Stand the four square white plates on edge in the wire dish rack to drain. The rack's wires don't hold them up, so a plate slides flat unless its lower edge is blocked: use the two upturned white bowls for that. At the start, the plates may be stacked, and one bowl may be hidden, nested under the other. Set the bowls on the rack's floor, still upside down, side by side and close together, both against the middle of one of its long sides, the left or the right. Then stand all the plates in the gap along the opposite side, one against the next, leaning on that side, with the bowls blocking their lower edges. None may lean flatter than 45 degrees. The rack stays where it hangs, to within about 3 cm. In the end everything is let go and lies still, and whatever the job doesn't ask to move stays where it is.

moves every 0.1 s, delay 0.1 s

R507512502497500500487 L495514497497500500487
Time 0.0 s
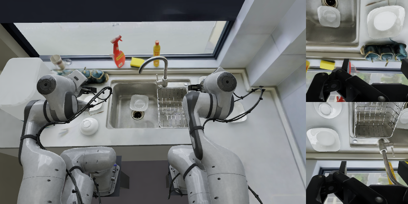C563 R566705374500588547400500499089e552659226 L413707370502589545400503499089e428660222

R514525504495500500487 L490528494493500500487
R521535506493500500490 L485539491490500501490
R528540508492500499500 L482544490489501501500
R531542509491499499500 L480546490488501502500
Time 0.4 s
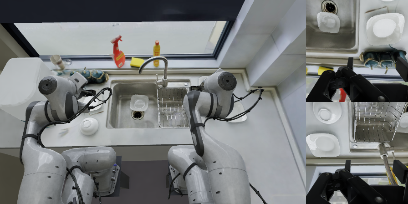C563 R568713375499591541400499499075e553655229 L411717368502592538400503498076e429658224

R533542510491499498500 L480546490489501502500
R526529508494499498500 L484532494492501502500
R526529509494499498500 L484531495493501502500
R527530508494499498500 L483533495492501502500
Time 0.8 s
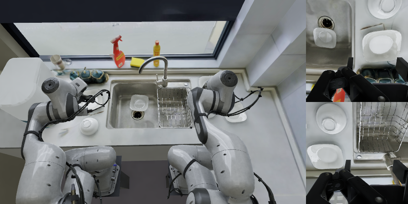C563 R574724377498594533400498499075e554648238 L407729364502596528400503497076e429653230

R530533509493499498500 L481540494491501502500
R526524508495499498500 L485531496493501502500
R527526509494499498500 L484533496493501502500
R529528510493498497500 L483535496492502502500
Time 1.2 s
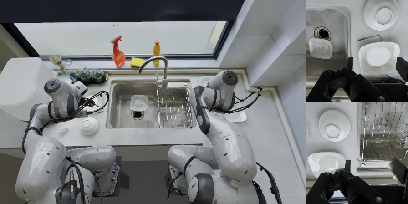C563 R579734378498596527400498500075e555642247 L404739362502598519400502497076e429648236

R532533511492498497500 L480541494491502502500
R527524509494499497500 L484531496493502501500
R529527510494499498500 L483533496493501501500
R530529511493499498500 L482535495492501502500
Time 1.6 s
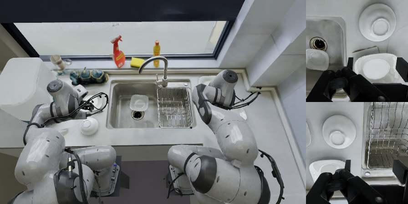C563 R584743379498598520400498500075e557638259 L400749359502599510400502497076e428642245

R533533511492498498500 L480541494491501502500
R527525510494498498500 L484532496493502502500
R527527511494498498500 L483534496492502501500
R527529512493498498500 L482536495492502501500
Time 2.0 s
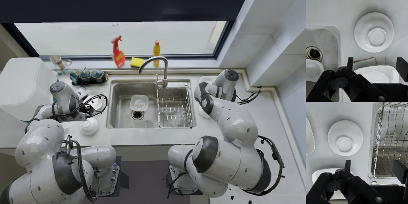C563 R591752380499599513400499500075e559634271 L397760357501600501400501497076e426638256

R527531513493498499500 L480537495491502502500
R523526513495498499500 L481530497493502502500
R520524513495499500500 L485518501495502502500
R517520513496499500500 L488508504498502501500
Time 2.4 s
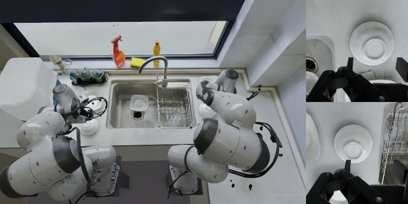C563 R596760381500600507400500499075e560633282 L394769354501600494400501497076e424635265

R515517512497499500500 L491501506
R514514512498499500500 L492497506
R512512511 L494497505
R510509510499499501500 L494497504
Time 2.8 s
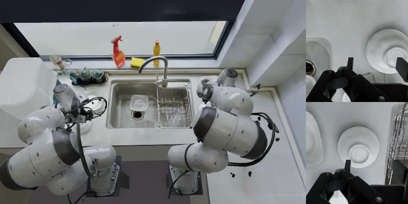C563 R600766383501600502400501499075e561633292 L393771354501600493400501497076e423634270

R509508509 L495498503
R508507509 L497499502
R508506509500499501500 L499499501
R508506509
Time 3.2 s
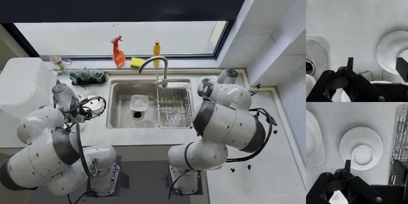C563 R602769383501600500400501499075e561634297 L391770355501600493400500498076e423634270

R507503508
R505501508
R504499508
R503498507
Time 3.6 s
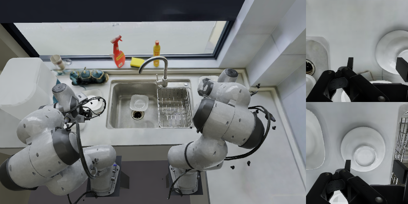C563 R603771384501600499400501498075e562634299 L391770355500600493400500498076e423634270

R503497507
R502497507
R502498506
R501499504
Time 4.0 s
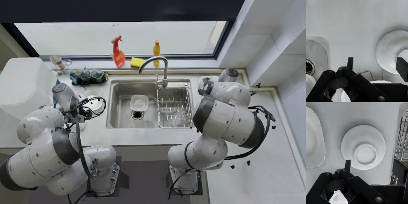C563 R603770385500600500400500498075e562634299 L391770355500600493400500498076e423634270

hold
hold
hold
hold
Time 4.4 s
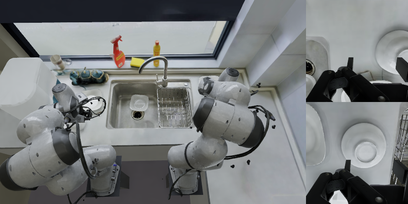C563 R603770386500600501400500498075e562635301 L391770355500600493400500498076e423634271

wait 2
R500505499 L486503504
R501510499 L471505507
R501514499 L462507510
R500517498 L454510511
R500519498 L450512511
R499518498 L451513511
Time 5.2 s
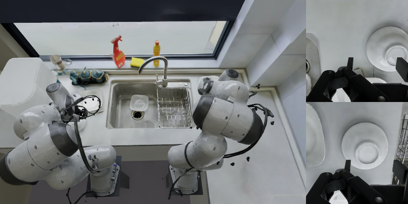C563 R604774386500600501400500498075e562635304 L380771358501600495400500498076e420633277

R499520497 L459522509
R499522497 L468531507
R499523497 L480536504
R498524497 L489536501
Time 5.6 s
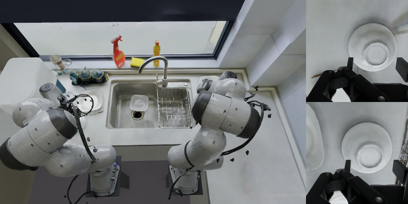C563 R605780386500600501400500498075e562637309 L370777359499600494400499499076e417634288

R497523497 L494531501
R497521497 L497525501
R496515498 L498516502
R495509498 L498509503
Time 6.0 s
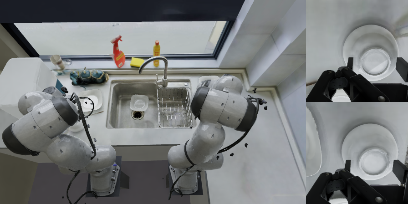C563 R605786386500600500400500498075e562638314 L369785358499600493400499499076e415635297

R495504499 L499504503
R495501499 L499502503
R496500499 L500501502
R496500499 L501501502
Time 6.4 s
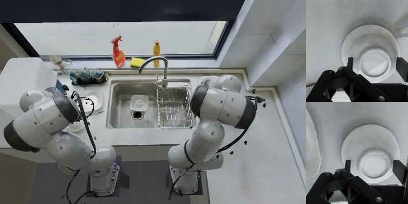C563 R605787386500600500400500498075e562639316 L369786359499600493400499499076e415635299

R496500499 L500502501
R497500498
R499499497500501500460 L500501500500499500460
R500499497499501500460 L500501500499500500460
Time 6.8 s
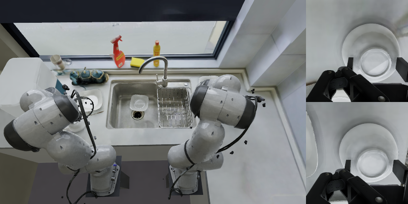C563 R604787386500600500400500498072e562639316 L369786359500600493400500498072e415635300

R500499498500501500460 L500500500500500500460
R499498499500500500460 L500500500500500500460
R499498498499500500460 L501500499500500500460
R499502496498500500460 L503502496499500500460
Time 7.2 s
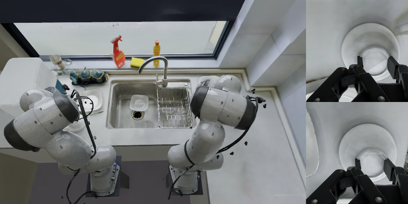C563 R604786386500600501400500498045e562639315 L368785360500600494400500498045e415635300

R499501497499500500460 L503503495498500500460
R499501497499500500460 L503503495498500500460
R499501497 L503503495498500500460
R499501497 L503503495
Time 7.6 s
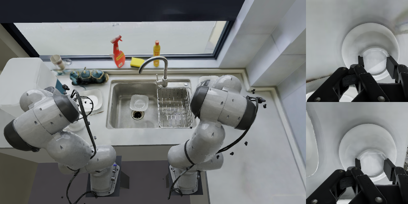C563 R604786386500600501400500498045e562638314 L368785360500600494400500498045e415635299

R499501497 L503503495
R499501497 L503503495
R499501497 L503503495
R497482498 L505481496
R495462499 L507459496
R489458503 L514454498
R486458509 L516452505
R485465511502501501490 L517458508503499500490
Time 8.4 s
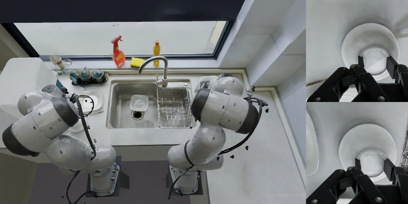C563 R602780385501600498400501497045e562637310 L371780359501600490400501499045e416634294

R484474511 L516466506503499501490
R486480510 L513473504
R488483510 L511477502
R490484509 L509478502
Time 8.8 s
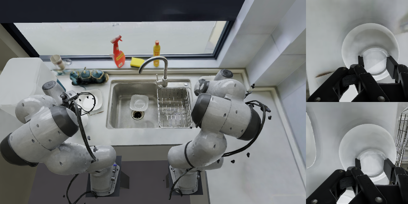C563 R598776386501600498400501497045e561635305 L376775361501600492400501499045e418633287

R491484509 L507478502
R491483509 L507478502
R491483510 L507478502
R493484509 L504480502
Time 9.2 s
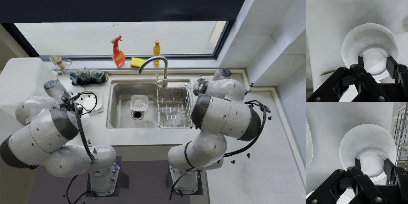C563 R596775387501600498400501497045e561635304 L378773361501600492400501499045e419633285

R495485508 L502481501
R497487507 L500483501
R497488507 L499484500
R497488507 L499484501
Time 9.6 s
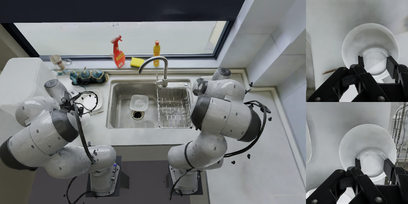C563 R596774387501600498400501497045e560635303 L379773362501600492400501499045e419633284

R497488507 L499484501
R498489507 L499485501
R499491505 L499488501
R501495504 L499493500
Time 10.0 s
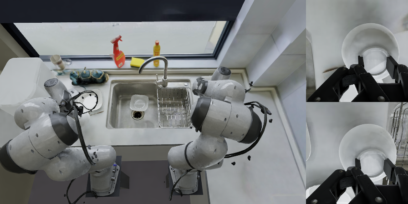C563 R594772388500600499400500498045e560635302 L379769362500600493400500499045e419633281

R503498502 L499498499
R503501502 L498502498
R502502501 L498504499
R502502501 L498503500
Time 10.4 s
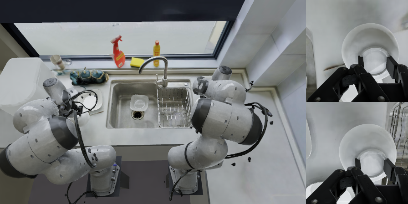C563 R595770389500600500400500498045e560634301 L379768361500600493400500498045e420633279

R501503501 L499502501
R501503501 L498502502
R501503501 L498502502
R501502501 L498502502
R501502501 L498502502
L498501502
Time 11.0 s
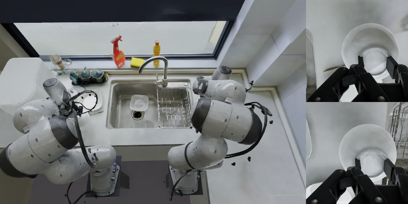C563 R595771389500600499400500498045e560635301 L379769361500600493400500498045e420633279

L498501503
L498500503
L498499503
L498499503
L499500503
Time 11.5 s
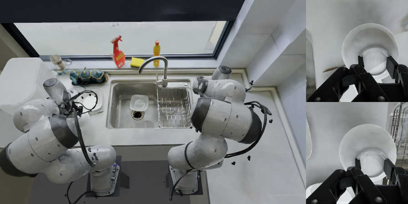C563 R595771389500600499400500498045e560635302 L379769361500600493400500498045e420633280

hold
hold
hold
hold
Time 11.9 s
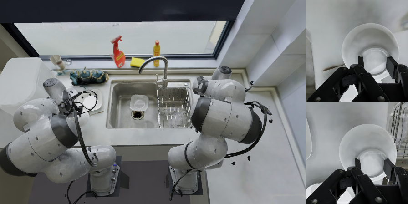C563 R595771389500600499400500498045e560635302 L378769362500600493400499498045e420633280

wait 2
R486501498 L515500503
R472502495 L530500507
R459503493 L543501509
R463502492 L540502506
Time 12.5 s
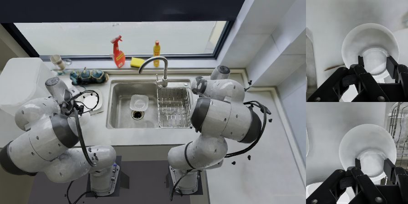C563 R590772389500600498400500497045e560635301 L383769364498600493400498500045e420633281

R461501490 L544502505500497498490
R460500488503501499490 L546502505501497498490
R456500487503502499490 L552502506501497497490
R464499488503501500490 L543501503501497498490
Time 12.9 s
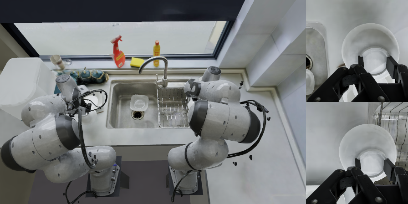C563 R579773387500600497400500497045e558634299 L394769368498600492400498501045e422633282

R463500488503501500490 L544501503501497498490
R462500488503501500490 L546501504501496498490
R457501488503502499490 L551501505501496498490
R464500489503501499490 L542502503501496498490
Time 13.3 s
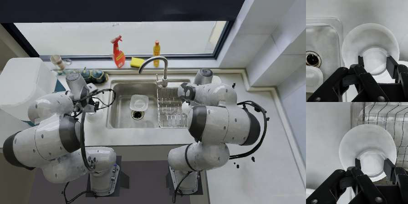C563 R568774384499600498400499497045e557633296 L406769371498600492400498501045e423633282

R465506489 L543502503501497498490
R467512489 L544503504501497498490
R465518488 L549504505500496498490
R472516490 L541504504500496498490
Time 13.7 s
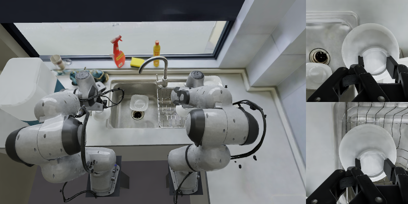C563 R557776382500600499400500497045e555633296 L418770373498600493400499501045e424633284

R480526492 L541504505500497498490
R488536495 L542503508500497498490
R492545496 L547502510500496499490
R494540496 L539502509500496499490
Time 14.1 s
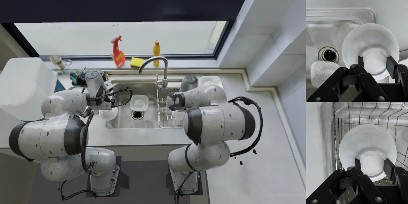C563 R553784380501600500400501496045e553634301 L429770375499600493400499501045e426633286

R495542497 L541502509500496499490
R496544499 L543503510499496498490
R498548500 L548503511499497498490
R499539500 L540502509499497499490
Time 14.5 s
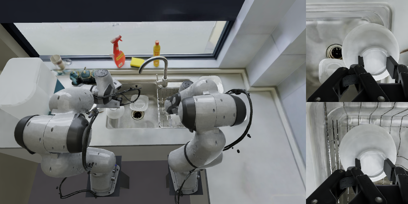C563 R551795379500600500400500498045e551638313 L441771379499600494400499501045e428633290

R501538501 L541503509499497499490
R502537503 L542503509499496499490
R503538503 L547503510499496499490
R503531503 L539502508499496499490
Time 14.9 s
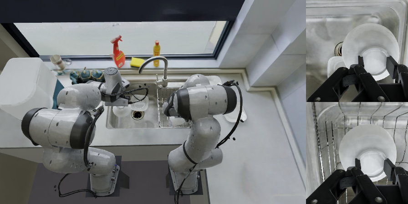C563 R551805379501600500400501497045e549643324 L452771382499600494400499501045e431634295

R504526502 L541503508499496498490
R503520502 L543503509499496498490
R503516502 L545502509499496499490
R503511501 L539502508499496499490
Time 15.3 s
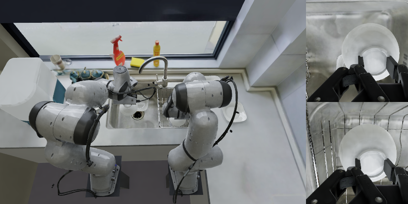C563 R552812380501600499400501497045e548647332 L464772385499600494400499501045e433635300

R503510500 L535502507499496499490
R503508500 L530502506498497499490
R502508500 L526501505498497499490
R502507500 L523501503498496499490
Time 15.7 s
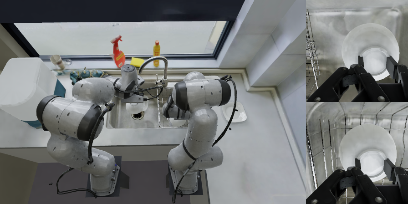C563 R552814380501600499400501497045e549649334 L473772388500600495400500502045e436636304

R502506499 L520500501498496500490
R502506499 L517500500498496500490
R502505499 L515499499498497500490
R502505499 L513499499498497500490
